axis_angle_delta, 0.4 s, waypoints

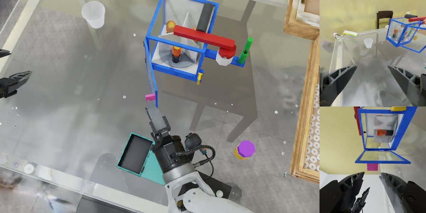R 348 58 128, 76 65 0, 0 0 -100, 42. L 355 404 154, 75 -32 -58, -40 -92 -1, 79. Camera 123 -42 834, 32 10 -94, 30 -95 0

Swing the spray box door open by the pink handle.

right position: -0.9 -0.5 0.0; rotation: -0.52 -0.60 0.61 0.2; gripper: 4.2
left gripper: 7.9
